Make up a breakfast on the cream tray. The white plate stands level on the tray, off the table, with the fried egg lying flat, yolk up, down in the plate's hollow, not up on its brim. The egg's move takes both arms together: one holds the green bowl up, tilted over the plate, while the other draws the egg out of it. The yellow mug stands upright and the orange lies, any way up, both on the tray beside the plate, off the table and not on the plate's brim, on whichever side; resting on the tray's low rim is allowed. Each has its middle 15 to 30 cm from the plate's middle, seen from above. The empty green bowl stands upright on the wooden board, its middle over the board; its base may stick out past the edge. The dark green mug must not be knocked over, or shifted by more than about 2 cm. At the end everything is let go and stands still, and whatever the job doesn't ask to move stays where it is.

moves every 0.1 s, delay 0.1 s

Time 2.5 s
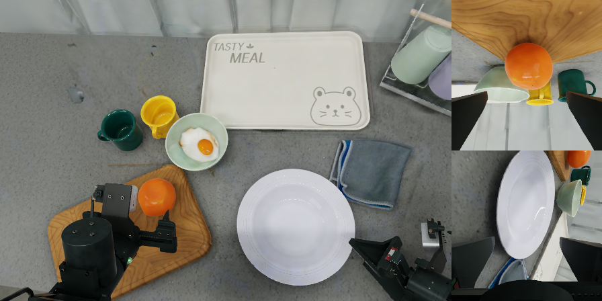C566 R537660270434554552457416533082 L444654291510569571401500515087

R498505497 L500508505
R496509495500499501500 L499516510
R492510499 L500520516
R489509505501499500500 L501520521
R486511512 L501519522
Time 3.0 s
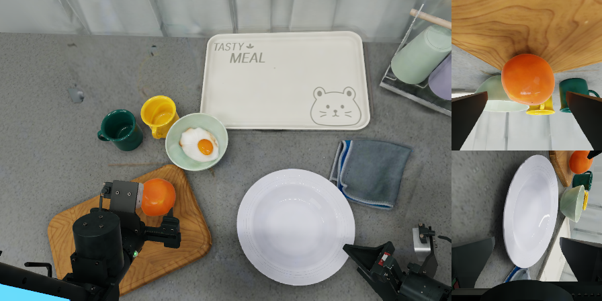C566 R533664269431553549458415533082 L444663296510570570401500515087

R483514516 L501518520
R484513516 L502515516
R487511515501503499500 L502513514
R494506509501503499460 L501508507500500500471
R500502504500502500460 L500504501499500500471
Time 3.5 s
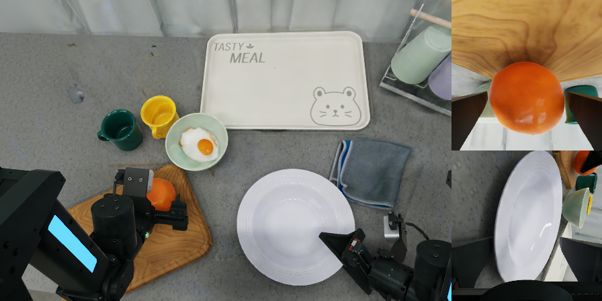C566 R526670275432553550457415532074 L445669303511569572401500515081

R502500502500501500460 L500501499499500500484
R502500500500501500460 L500502498499500500488
R501500500500500500465 L500502498499500500489
R501499501501500500483 L500501498499500500489
L500501498
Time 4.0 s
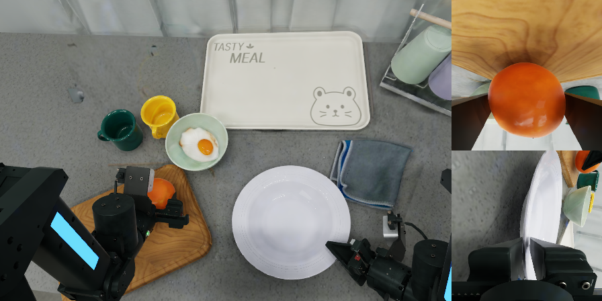C566 R526670275432554550458416533006 L445670304511569572401500515070

L500502498
L500502498
R500487501 L500493498
R500476500 L500485498
R499473500 L500475500
R499477498 L500470502
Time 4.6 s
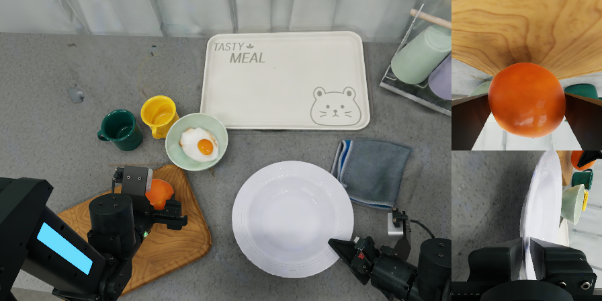C566 R526664276432553551458415532005 L445666303510570570401500515070

R499488497 L500475501
R499498497 L500483500
R499501498 L500491500
L500495502
R499499501 L500497504
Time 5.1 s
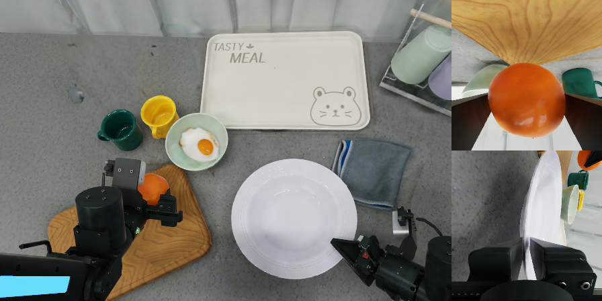C566 R527660275433554550458416534005 L445658302510571569401500515070

R499499501 L500496504
R499499501 L500496505
L500496505
L500496504
L500497503
L500498502
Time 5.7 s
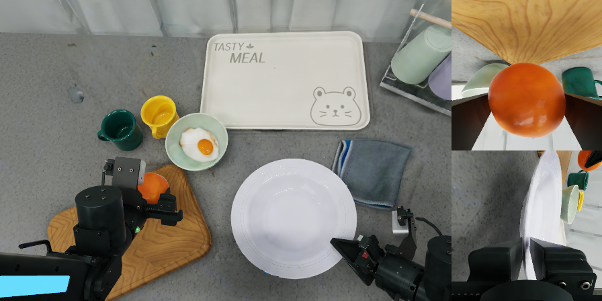C566 R526660275432554550458416533005 L445658303510570570401500515069

L500498501
hold
hold
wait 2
R500496510500501500496 L504492509
R501491520 L508484519
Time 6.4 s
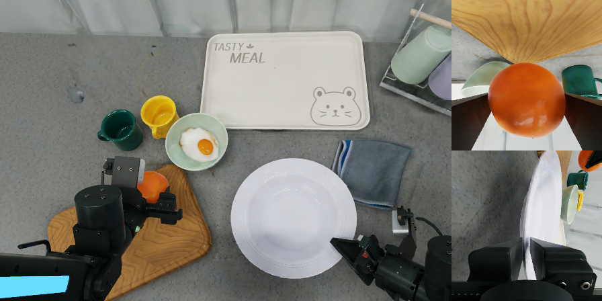C566 R526659276432553551458416533005 L445657304511570571401500515069

R504491535499503500496 L515482537500501500490
R507495544497505499496 L520486547
R509498553496507499496 L523493555497502500490
R510501558496508499496 L525500558496502500490
R511504561496509499496 L526506559497503501490
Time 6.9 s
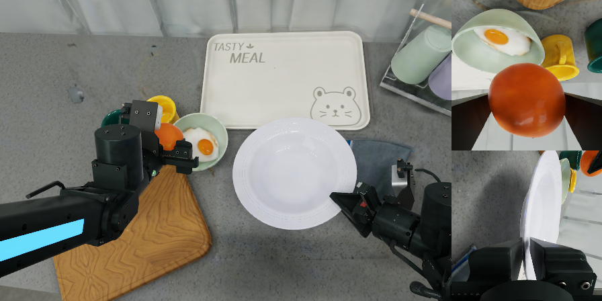C566 R528654297435552555460415533005 L455648327514568572402500519069

R511506560496510499496 L526509559497502501490
R512507560496510499496 L525513559497502501490
R512508561496510499496 L525515559497503501490
R512510561497510499496 L525520558497503501490
R511512561497510499496 L525524558497503501490
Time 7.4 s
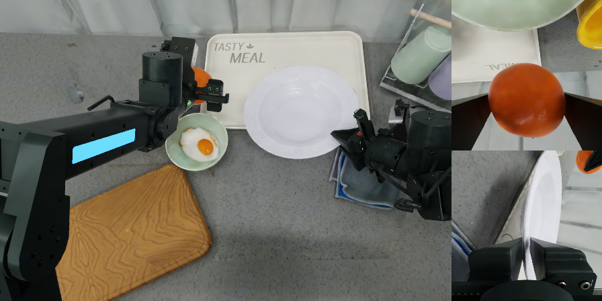C566 R532656331443554562465416541005 L470651362517568571403500524069

R511515555497508499496 L525531555496503501490
R511517550497507499496 L525537552496503501490
R510522534497505499496 L518543537496502501490
R508525521497504498496 L513547522496502501490
R506524509498503498496 L507541508496502501490
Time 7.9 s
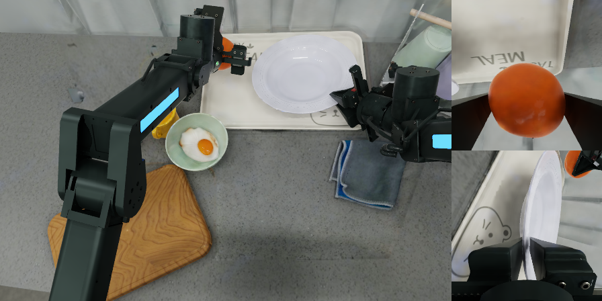C566 R535664351448555565468417545005 L480666387519568570404500527069

R505521504 L503533499497501501490
R504513503500502499540 L501519498498500500518
R504506505501502499540 L502510500500500500518
R504504504500502499540 L502506499500500500512
R504507500498502499540 L501509497
